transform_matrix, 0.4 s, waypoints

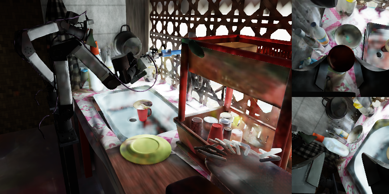R 367 -121 249, 59 80 10, 52 -28 -81, 86. L 294 299 318, 89 14 -43, 15 -99 0, 55. Camera -86 -1213 550, 42 83 -37, 89 -45 0
right matrix: 0.620 0.522 0.585 0.367 -0.526 -0.276 0.804 -0.121 0.582 -0.807 0.104 0.249; gripper: 0.086
left matrix: 0.421 0.149 0.894 0.294 0.060 -0.989 0.137 0.299 0.905 -0.004 -0.426 0.318; gripper: 0.055

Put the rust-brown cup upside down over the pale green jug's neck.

right matrix: 0.554 0.560 0.615 0.368 -0.341 -0.521 0.782 -0.105 0.759 -0.644 -0.098 0.308; gripper: 0.087
left matrix: 0.420 0.149 0.895 0.289 0.070 -0.989 0.132 0.297 0.905 0.007 -0.426 0.318; gripper: 0.087
